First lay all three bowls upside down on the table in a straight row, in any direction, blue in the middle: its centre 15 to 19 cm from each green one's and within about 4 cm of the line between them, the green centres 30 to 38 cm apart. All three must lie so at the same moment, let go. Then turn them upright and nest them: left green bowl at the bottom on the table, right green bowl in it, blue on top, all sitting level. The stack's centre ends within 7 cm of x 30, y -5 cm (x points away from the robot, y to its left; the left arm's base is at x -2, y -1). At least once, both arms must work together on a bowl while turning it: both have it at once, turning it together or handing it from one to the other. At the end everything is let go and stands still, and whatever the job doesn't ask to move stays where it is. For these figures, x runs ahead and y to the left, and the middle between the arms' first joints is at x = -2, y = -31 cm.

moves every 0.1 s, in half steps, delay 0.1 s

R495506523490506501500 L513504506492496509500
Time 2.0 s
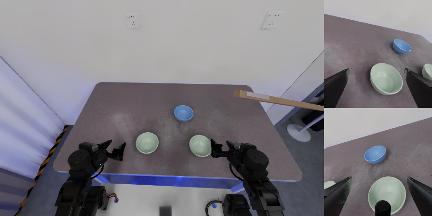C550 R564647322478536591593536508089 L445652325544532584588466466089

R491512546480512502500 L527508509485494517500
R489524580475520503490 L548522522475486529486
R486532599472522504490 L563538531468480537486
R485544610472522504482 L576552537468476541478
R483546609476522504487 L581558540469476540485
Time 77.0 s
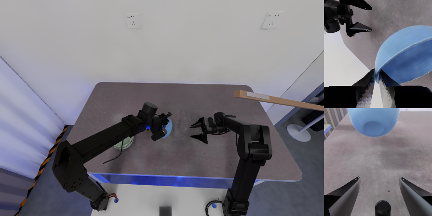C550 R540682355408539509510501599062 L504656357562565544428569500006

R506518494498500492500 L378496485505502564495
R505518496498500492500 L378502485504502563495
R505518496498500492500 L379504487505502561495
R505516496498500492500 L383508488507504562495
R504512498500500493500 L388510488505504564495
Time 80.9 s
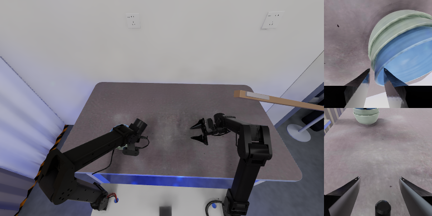C550 R541684354410542509510501599062 L452679350478582552404473503021

L501452498498500499509
L501430498498500499519
L500426496497500501515
L499456495497502501508
L497486493
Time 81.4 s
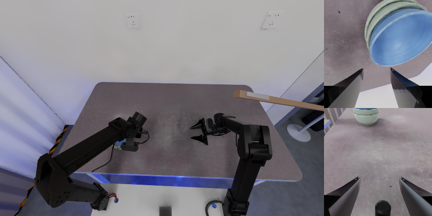C550 R541684354410542509510501599062 L453666350479582553404474502043

L497502493
L498502496
L499502497
L499502497
hold
hold
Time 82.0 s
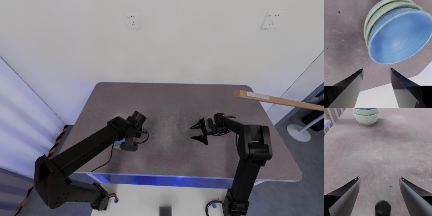C550 R541684354410542509510501599062 L453665350479582553404473503043

hold
hold
hold
hold
hold
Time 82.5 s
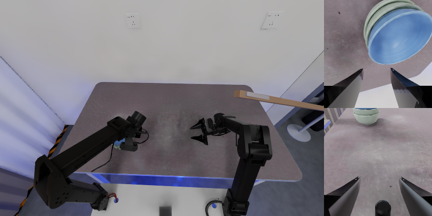C550 R541684354410542509510501599062 L452665350479583552404473503043

hold
hold
hold
hold
hold
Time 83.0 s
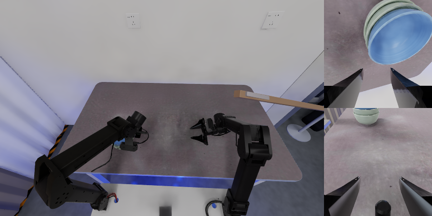C550 R541684354410542509510501599062 L452665350479583552404473503043

hold
hold
hold
hold
hold
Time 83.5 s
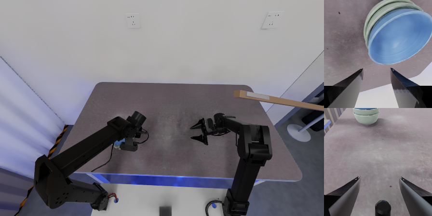C550 R541684354410542509510501599062 L452665350479583552404473503043

done
